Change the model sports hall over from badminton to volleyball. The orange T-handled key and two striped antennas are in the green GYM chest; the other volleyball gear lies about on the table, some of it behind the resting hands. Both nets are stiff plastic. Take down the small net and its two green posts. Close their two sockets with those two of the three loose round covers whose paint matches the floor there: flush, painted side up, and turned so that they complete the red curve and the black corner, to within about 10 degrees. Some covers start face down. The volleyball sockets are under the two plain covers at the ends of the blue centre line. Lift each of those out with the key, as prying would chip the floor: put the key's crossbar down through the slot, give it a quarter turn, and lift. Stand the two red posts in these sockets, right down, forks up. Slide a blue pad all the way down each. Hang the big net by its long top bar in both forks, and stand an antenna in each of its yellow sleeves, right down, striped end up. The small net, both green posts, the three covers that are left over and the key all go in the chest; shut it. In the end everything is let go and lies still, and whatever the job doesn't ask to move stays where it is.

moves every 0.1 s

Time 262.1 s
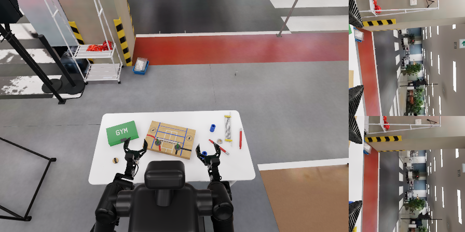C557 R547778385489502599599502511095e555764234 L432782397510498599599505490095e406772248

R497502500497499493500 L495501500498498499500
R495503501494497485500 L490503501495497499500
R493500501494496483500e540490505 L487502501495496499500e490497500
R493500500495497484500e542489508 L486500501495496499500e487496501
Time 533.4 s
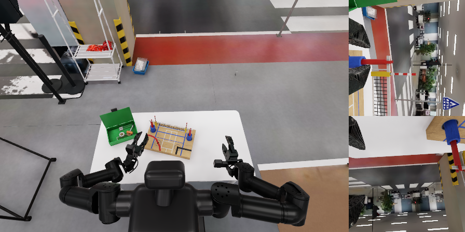C557 R580781388490526596506404526079e616705270 L440788403528513595596500472032e363738297

L482509485493500502508
L478511482491501502508
L472512480490500503506
L481508486493500502500
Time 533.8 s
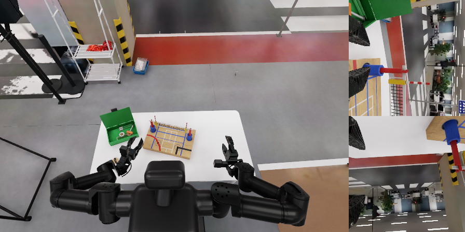C557 R580781388490526596506404526079e616705270 L431793396527525593596500472039e358729291

L482507486492500502509
L477510483489500503509
L472510481489499503507
L481506487493500502500
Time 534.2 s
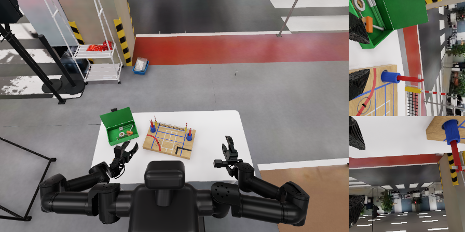C557 R580781388490526596506404526079e616705270 L421797390526540588596499472047e354720286

L482508486492500502509
L477510483489499503508
L472511482488499504506
L485504491494500502500
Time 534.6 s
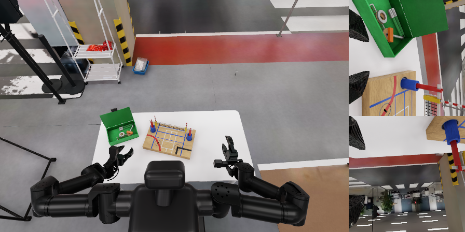C557 R580781388490526596506404526079e616705270 L412802383523554581596499474054e353711281

L484504491493500502509
L479510485488500503509
L474507487489499504507
L477507487489500503510
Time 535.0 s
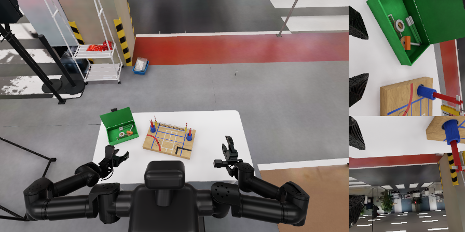C557 R580781388490526596506404526079e616705270 L403807376520568571597498474063e352706277

L475511485486500504508
L478507490490499504506
L478506492489499504505
L477512488485499504500
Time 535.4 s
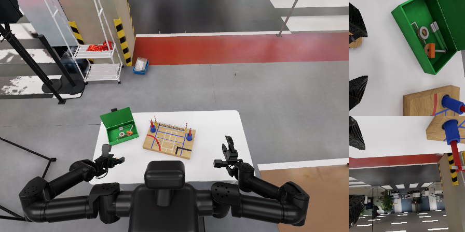C557 R580781388490526596506404526079e616705270 L393813369515582555597498476070e352703276

L482505497491500504500
L488505498492500503500
L489508495490499502500
L490506499492500502500
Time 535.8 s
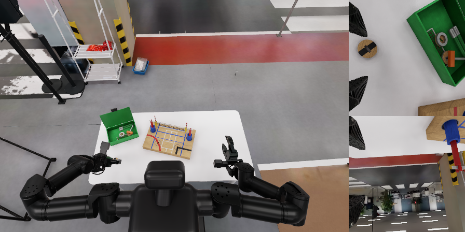C557 R580781388490526596506404526079e616705270 L387817365511590542597499476071e352705279

L492505501494500502500
L495505501494499502500
L496505502494500502500
L497504503495500502500
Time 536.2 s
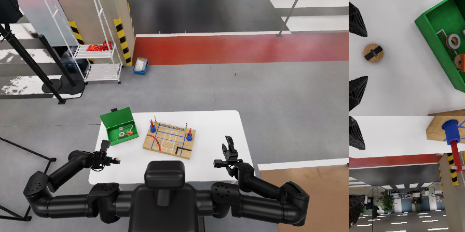C557 R580781388490526596506404526079e616705270 L385820364508594533597500477071e353709283

L497504503495499502500
L497505502494500502500
L497504503495500502500
L499501504
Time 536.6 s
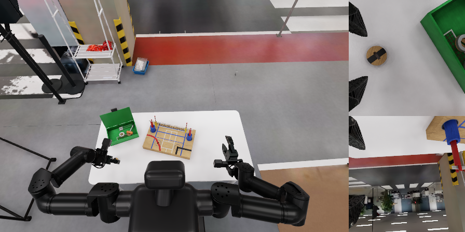C557 R580781388490526596506404526079e616705270 L383822363505597525597501477071e353712287

L500499504
L500499503
L501499503
L501499503
